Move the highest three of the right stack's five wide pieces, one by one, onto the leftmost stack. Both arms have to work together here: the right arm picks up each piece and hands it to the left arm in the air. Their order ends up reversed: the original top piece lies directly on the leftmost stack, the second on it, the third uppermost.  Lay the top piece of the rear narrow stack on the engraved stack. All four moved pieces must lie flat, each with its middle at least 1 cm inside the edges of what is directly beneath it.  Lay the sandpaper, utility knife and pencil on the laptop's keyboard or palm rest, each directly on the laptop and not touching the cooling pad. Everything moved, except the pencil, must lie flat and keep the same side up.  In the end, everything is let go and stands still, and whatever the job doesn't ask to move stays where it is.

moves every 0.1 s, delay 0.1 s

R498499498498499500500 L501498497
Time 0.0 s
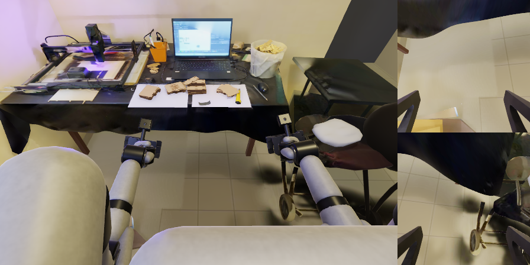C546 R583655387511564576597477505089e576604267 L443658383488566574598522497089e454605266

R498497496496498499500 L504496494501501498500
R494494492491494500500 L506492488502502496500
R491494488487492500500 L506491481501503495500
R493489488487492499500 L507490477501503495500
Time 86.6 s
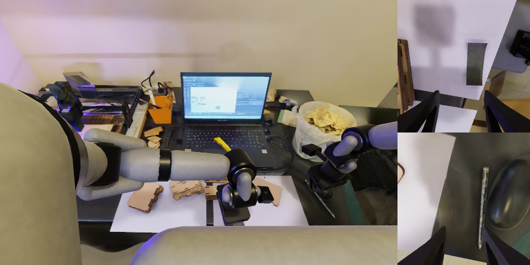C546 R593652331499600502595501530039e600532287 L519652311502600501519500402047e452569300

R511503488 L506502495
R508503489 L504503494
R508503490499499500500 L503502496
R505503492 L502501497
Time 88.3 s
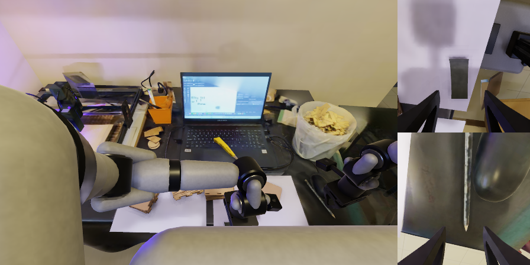C546 R602656321500600498595501532039e602531283 L524655307501600499517499402047e455575298

R498498502 Le501493504
R498499501 Le501493504
R498499501 Le501493504
Le501493504
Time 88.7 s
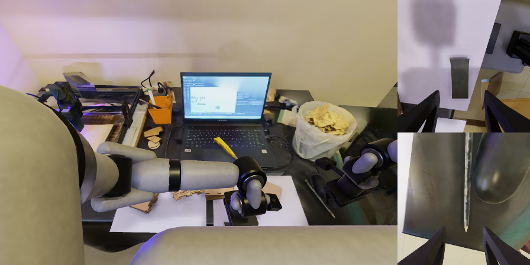C546 R601655321500600499595501532039e602531284 L524655307501600499517499402047e455575298

Le501493504
Le501493504
R501505500499500500482 L499505501500501500496
R501511500499501500482 L499511501
R501514499499501500491 L498514500
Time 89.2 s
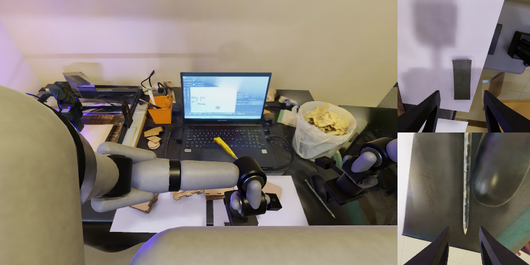C546 R602656323500600499595501532026e602532284 L524656307501600500517500401045e455575298

R500516494 L499512501
R500510496 L500507501
R500507498 L500506501
R501507499 L499507500
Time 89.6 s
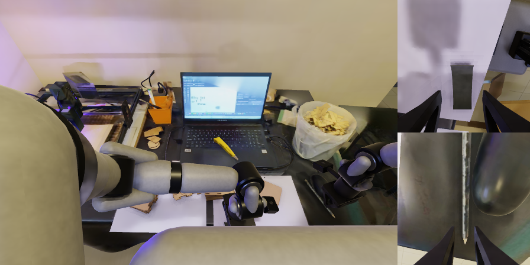C546 R602660322499600498595501531021e601536286 L523660307501600500517500401043e456576298

R501508498 L498507500e500504497
R500508497 L499507500e500505496
R500508498 L499508497
R501506498 L499505498
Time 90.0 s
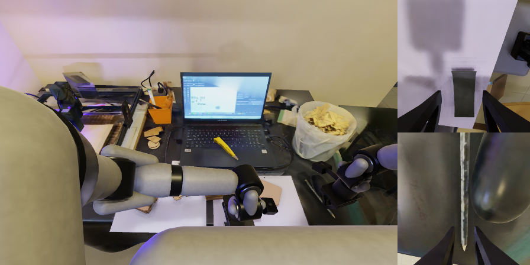C546 R602663323499600499595501531021e600538287 L523663308501600500516500401043e456577297

R501505497 L499504500
R500504498 L501504499
R500503498 L501503499
R500502498 L501501499
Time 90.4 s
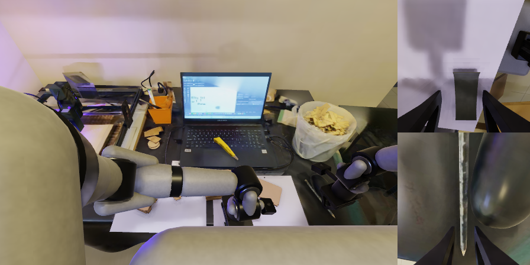C546 R602664323499600499595501531021e600539287 L523664308501600501517501401043e457577297

R501501498 L501501498
R501501498
R501501498
hold
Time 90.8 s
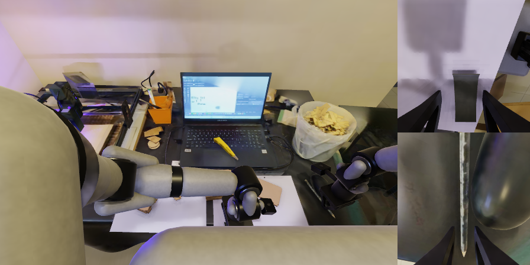C546 R602665322499600498595501531021e600539287 L523664308501600500517500401043e457577297

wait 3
R500501500
R500502500
hold
hold
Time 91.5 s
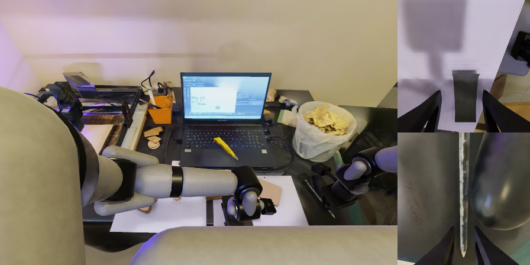C546 R602665322499600498595501531021e600539287 L523664308501600500517500401043e457577297

hold
hold
R499501500500501499485 L500500499500500500475
R500501500500501499485 L500500499500500500475
R497501499500500500494 L500500498499500500487
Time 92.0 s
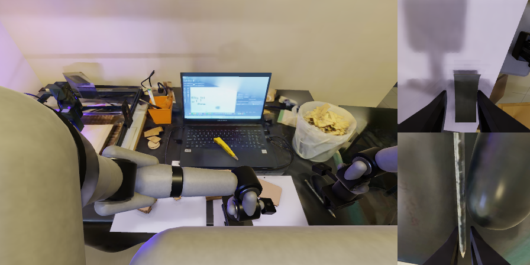C546 R604665323501600499595500531005e600539287 L523664308501600500516500401021e457577297

R497501498
R497501498
R497501498
R497501498
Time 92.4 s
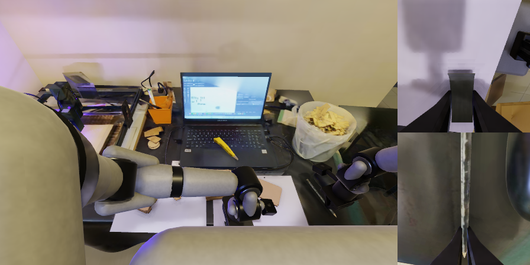C546 R603665323501600499595500531005e600539287 L523664308501600500516500401021e457577297

R497501498
R497501498
R497501498500500500506
R497501499
R497501499
R497501498
R497501498
R497496498 L499495501
R497490499 L499489501
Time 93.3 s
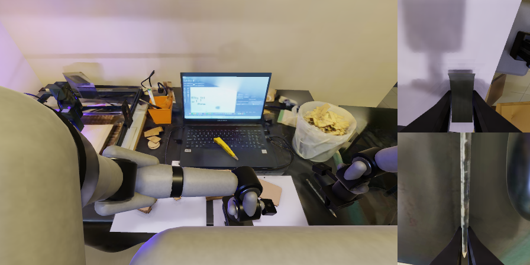C546 R603665323501600499595500531005e600539287 L523664308501600500516500401021e457577297

R496478503 L498478505
R498467506500500500500 L495469508
R496467515501498498500 L490471523
R489474521502497498500 L486477531
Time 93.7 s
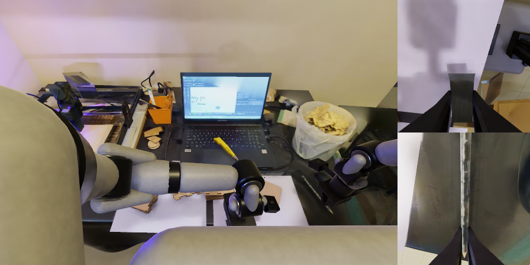C546 R598658324499600498594502533005e600535287 L523657308502600498516498401021e455575298

R486483517501497499500 L487483528e493478509
R480489520501496499500 L488488531503499500500e495478508
R478491525502495499500 L486492533503500500500
R474492528502494499500 L484492539504500501500
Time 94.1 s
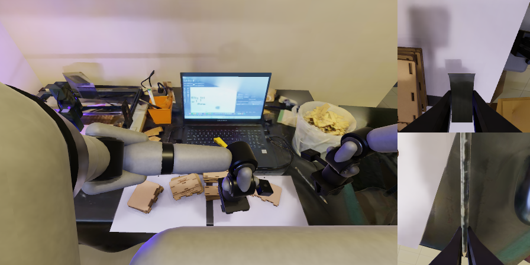C546 R591654330499600499592501539005e598532289 L520652318503600498516498401021e453566302

R477493528502495498500 L482494540504499502500
R478494528502495498500 L483496538503500501500
R477495527501494499500 L483496536
R476496525501494499500 L484495538503500501500
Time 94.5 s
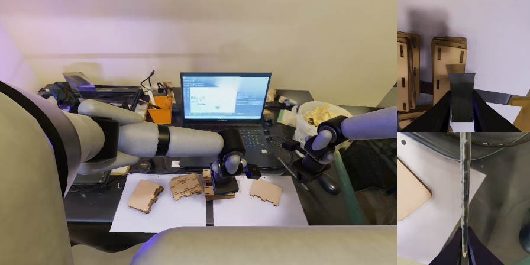C546 R580653340499600501589500546005e592535295 L514651331502600500516500401021e453557305

R474496525501494499500 L484495538503499501500
R475497525501494499500 L485496536
R474499524501494500500 L488495536
R474499523500494499500 L488495537503501500500
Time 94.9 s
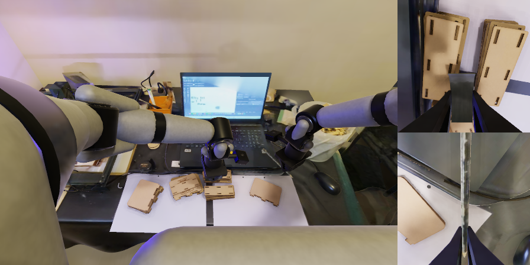C546 R570652351500600503585498553005e584537301 L507652344502600501517501401021e454552306

R475499522500494499500 L487495536503500501500
R473499524501494500500 L487497535
R474500523501494500500 L489497535503500500500
R478501519500495499500 L491497532
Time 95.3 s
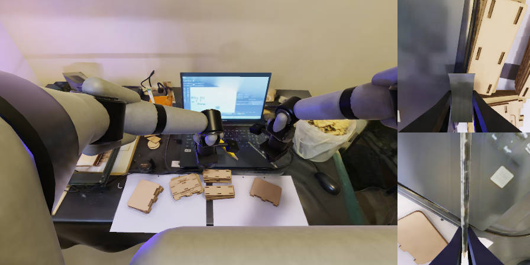C546 R559652361500600505580497560005e574541306 L501653357500600503516503401021e457550307

R484501512500497499500 L495496523
R488502510500498500500 L497497518
R492503510500498500500 L498499516
R493502509500498499500 L497500516
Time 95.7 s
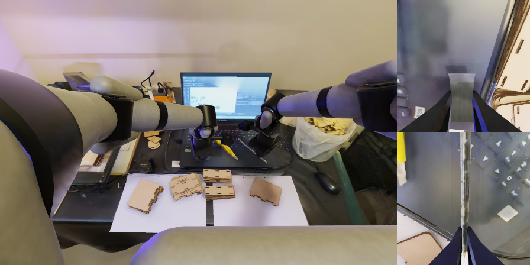C546 R552653367500600505576497564005e566544308 L498653365500600504516504401021e460550308

R492502507 L498500512
R493501506500498500500 L500500509
R498500503 L501498507
R502502502 L501500505
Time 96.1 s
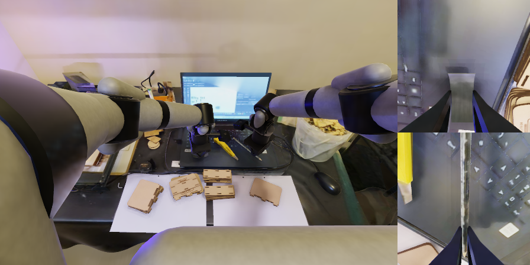C546 R548655369499600505574497567005e561546309 L496654370500600505516505401021e462551309

R503504502 L502503504
R501505502 L501504504
R500503501 L501502503
R501501501 L502500503
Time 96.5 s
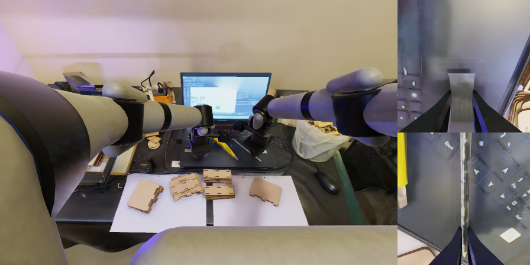C546 R548657369500600505574497567005e559548309 L496656370500600505516505401021e463553309

R502502502 L502500503
R503501502 L502500503
L501498502
R502498501 L501498503
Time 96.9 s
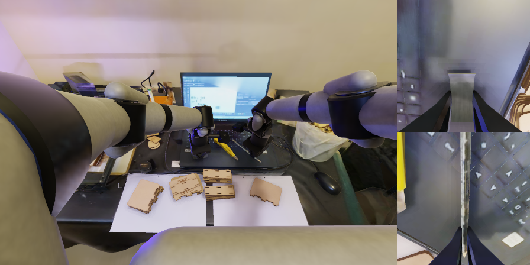C546 R548658370500600505574497567005e558549309 L496657370500600505516504401022e464553309

R502497501 L501498502
R502497501 L501498502
R503497502 L501498502
R503498501 L501498502
R501498500 L500498502
R501498501
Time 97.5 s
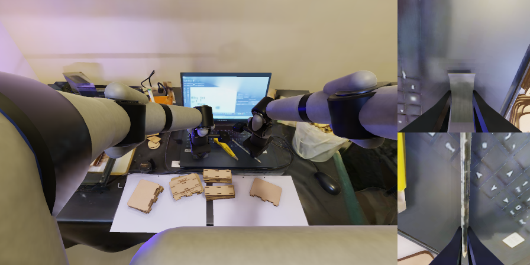C546 R548658370500600505574497567005e558549309 L496657370501600505516504401022e464553309

R502499501
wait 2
R500499500500500500540 L500499500501500500524
R500499500500500500540 L500499500501500500524
R500499500500500500540 L500499499500500500515
R501499500500500500540
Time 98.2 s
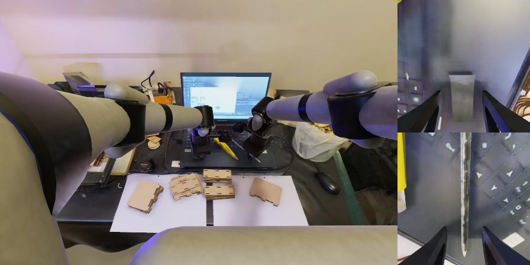C546 R548658370500600505574497567043e558549309 L497657371501600506516506401043e464553309

R501499500500500500539
R501499500500500500523
R501499500500500500508
R501499501
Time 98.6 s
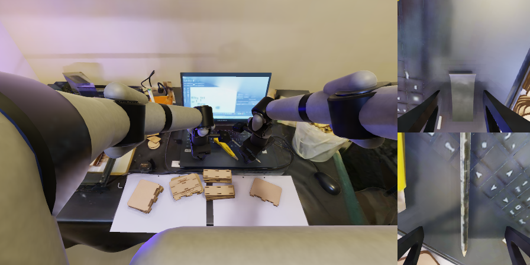C546 R548658370500600505575497567087e558549309 L497657371501600506516506401044e464553309

hold
hold
R499495500
R499492500 L500498500
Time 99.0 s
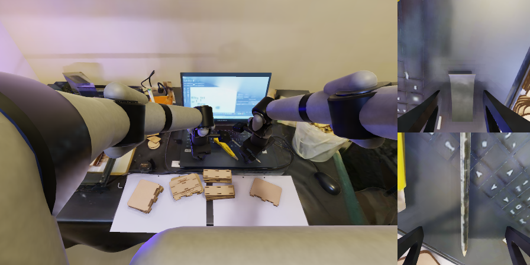C546 R548658369500600505574497567087e559548309 L497657371501600506516506401044e463553309

R504483499 L500495500
R509477496501501500500 L500494500
R521479488503502501500 L500491501
R530484482505503502500 L500489500
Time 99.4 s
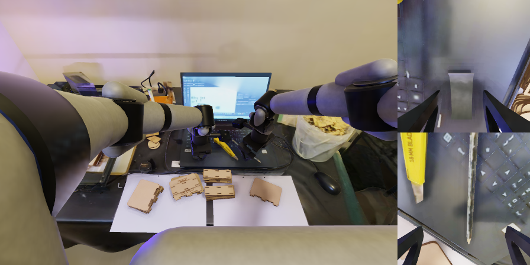C546 R547651368497600506574499567087e565543308 L497655371501600506516505401044e463552309

R537491477505504503500 L499489497
R537494475505504503500 L499489496
R526495484504503502500 L498493498
R524495484504503502500 L499492499
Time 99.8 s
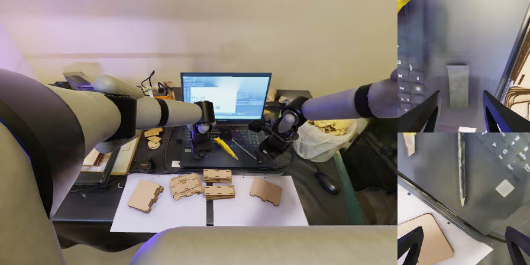C546 R558648359492599512576498565087e581535302 L497652369501600506516505401044e461550309

R524495480505502504500 L499491497
R523497481503502502500 L500492497
R528497482503503501500 L498492498
R526494481506503503500 L499491496
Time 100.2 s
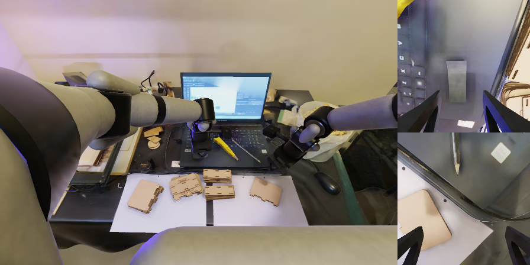C546 R566646352486597519578499563087e591531294 L497649368501600506516505401044e459548308

R521496482504502502500 L499492498
R530500484504502501500 L498492498
R530499486506502504500 L499491496
R528501484504502503500 L500492497
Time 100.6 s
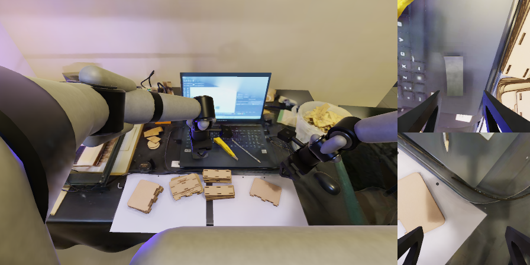C546 R574645347482595526579499561087e597528288 L497646367501600506516505401044e457546308

R533505486503502502500 L498493499
R531507490504501504500 L498493497
R535511487503502504500 L499492496
R543513485503503503500 L499491497
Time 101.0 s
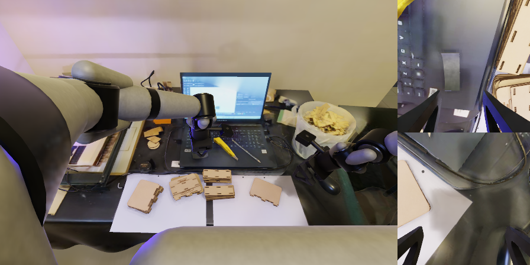C546 R587645345476591534581499559087e603528281 L497643366501600506516505401044e455544308

R540513486504502504500e513511485 L499492498
R538513487504502504500 L499492498
R526510489502502502500 L499495498
R522509490501502502500 L499495498
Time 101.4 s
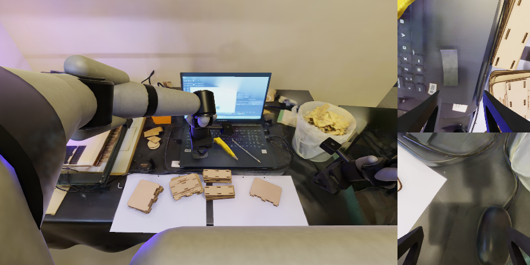C546 R600649342473588540582499557087e607531277 L497641365501600506516506401044e454542308

R519506495503501503500 L499495498
R522508494502501502500 L499495498
R520508491501501501500 L499495498
R515506493501501501500 L499496498
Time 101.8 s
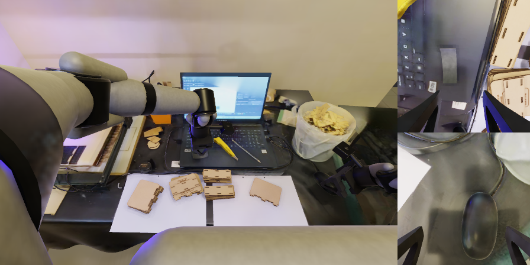C546 R607651341471585544583500556087e608534276 L497639364501600506516506401044e453541307

R510505494501500502500 L500497499
R509504495 L499498499
R509505494500501501500 L499498499
R509504496 L499498499
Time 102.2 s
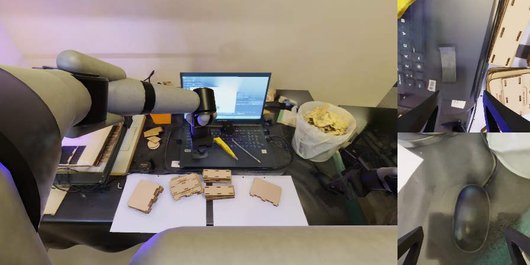C546 R611652340469583546583500556087e608536275 L497639364501600506516506401044e453540307

R509504495500501501500 L500497499
R509504495 L500497499
R506503495500501500500 L500498499
R503502496
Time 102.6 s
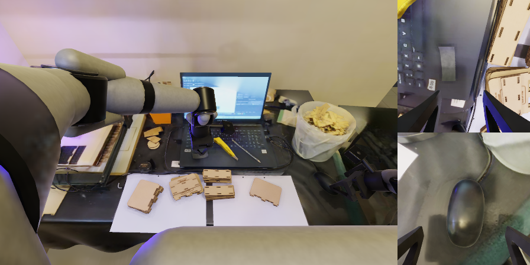C546 R614652339468583547583500556087e609538275 L497638364501600506516506401044e453540307

R502502498
R502502497
R501502498
R501501498
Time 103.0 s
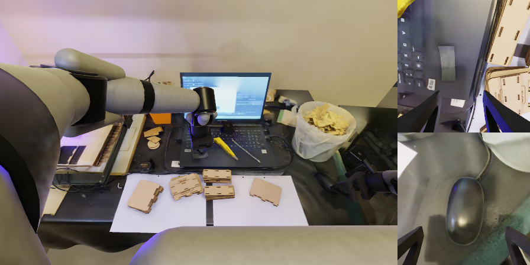C546 R614653339468583547583500555087e609538275 L497638363501600506516506401044e453540307

hold
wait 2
R499506503500502500500
R498512506500503500500
R494516508500503500500
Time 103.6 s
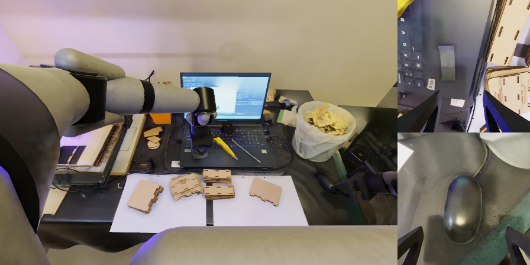C546 R616654339470583548585500553087e609539275 L497638363501600506516506401044e453540307

R489515509500502501500
R491510506
R495507505500502500500
R496507505
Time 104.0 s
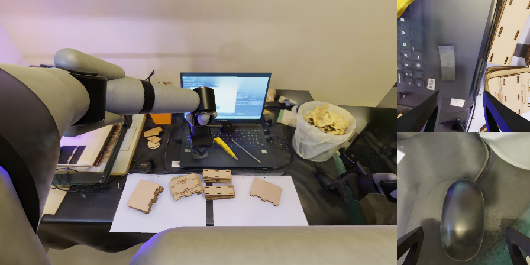C546 R614659342471582550587500550087e607544278 L497638363501600506516506401044e453540307

R494507506500502500500
R494505504
R495505503
R498506504499502500500
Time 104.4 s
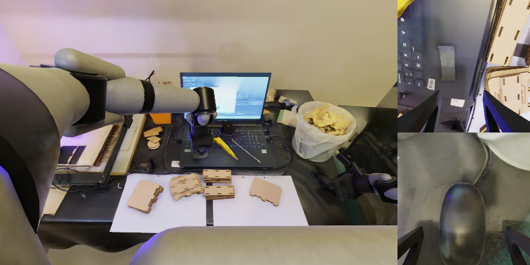C546 R613661343472582550587500549087e607546279 L497638363501600506516506401044e453540307

R497506503
R495506502
R496505501
R497503501
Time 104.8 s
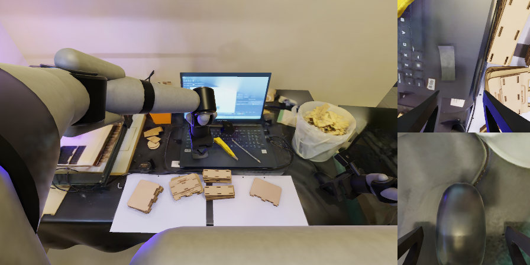C546 R613663344473582550588500547087e606547279 L497638363501600506516506401044e453540307

R497501502
R497500502
R497500502
R497500502
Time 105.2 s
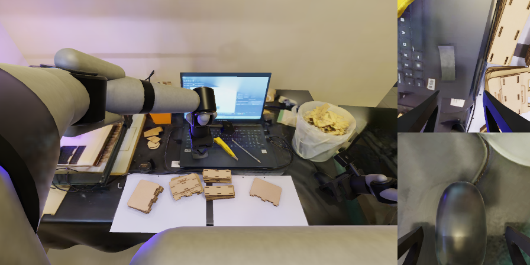C546 R613663344473582550588500547087e606547279 L497638363501600506516506401044e453540307

R498500501
hold
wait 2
R501499500500500500495
R500499500500500500495
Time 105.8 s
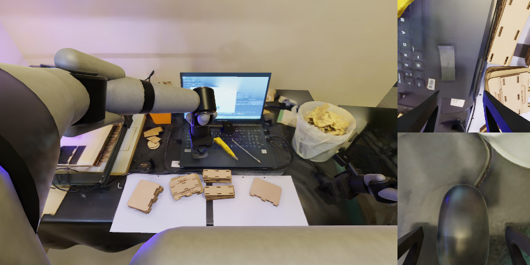C546 R612663344473582550588500547086e606548280 L497638363501600506516506401044e453540307

R500500500500500500492
R500500500500500500492
R500500499500500500492
R499500499500500500492
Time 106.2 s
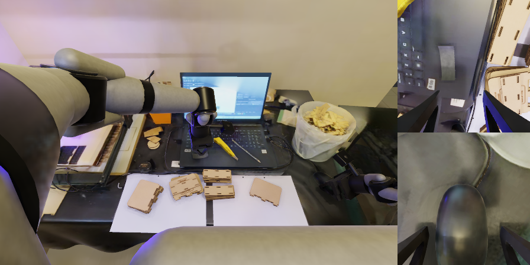C546 R612663344473582550588500547075e606548280 L497638363501600506516506401044e453540307

R499499500500500500492
R500499500500500500492
R500499500500500500492
R500499500500500500492
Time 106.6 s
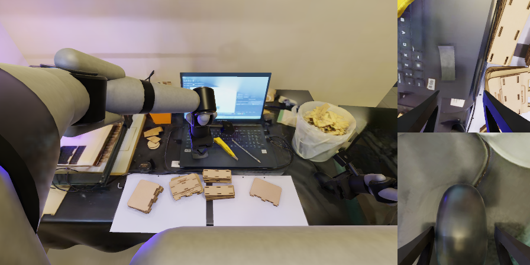C546 R612663344473582550588500547060e606548280 L497638363501600506516506401044e453540307

R500499500500500500492
R500499500500500500492
R500499500500500500495
hold
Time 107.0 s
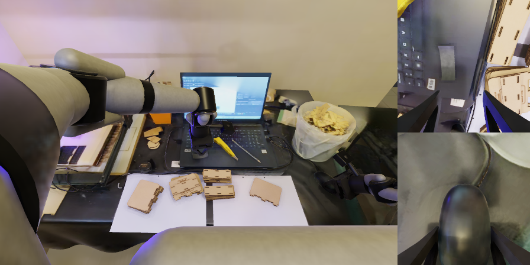C546 R612663344473582550588500547052e606548280 L497638363501600506516506401044e453540307

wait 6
R499499499500503500500
R497498498500506500500
R493498496500511500500
R492499493500514500507
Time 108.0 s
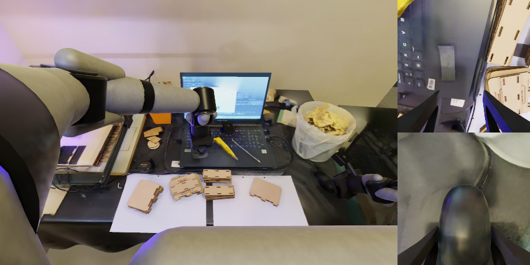C546 R611663345477582552591500541052e606547279 L497638363501600506516506401044e453540307

R496499494499509500500
R498499495499508500500
R498499495500510500500
R495499495500510500500
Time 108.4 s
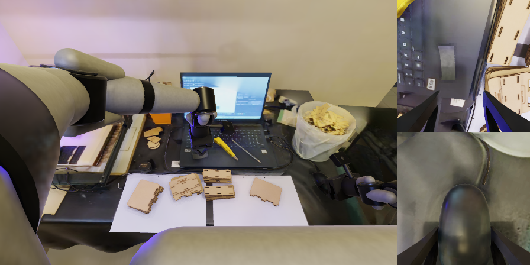C546 R608663343485582555596500527052e607546278 L497638363501600506516506401044e453540307

R496499495500510500500
R497500493499511500500
R500500495499507500500
R501500496
